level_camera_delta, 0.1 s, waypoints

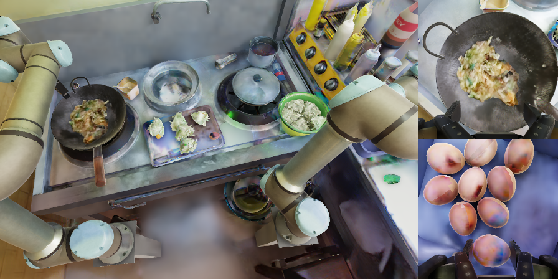R 741 929 595, 0 100 0, -88 0 -47, 52. L -636 760 626, 1 100 0, 83 0 -56, 87. Camera 1051, -2 88 47, 100 2 0

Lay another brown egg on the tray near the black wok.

R501465500500500500460 L500500500500500500501
